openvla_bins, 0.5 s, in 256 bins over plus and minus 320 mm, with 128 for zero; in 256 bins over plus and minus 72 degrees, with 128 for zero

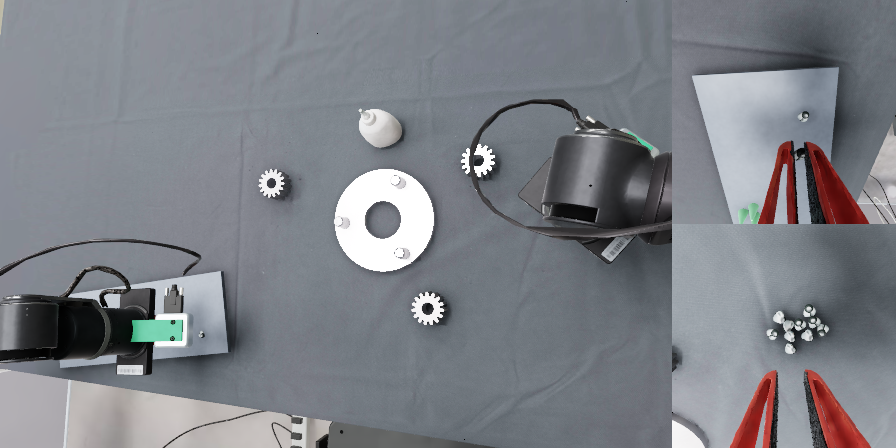R 259 -5 602, 35 8 94, 71 63 -31, 18. L -229 150 766, 41 17 90, 2 98 -19, 8. Camera 703, -36 -8 -93

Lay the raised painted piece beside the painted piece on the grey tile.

130 128 133 128 128 128 47 127 131 136 133 123 120 0
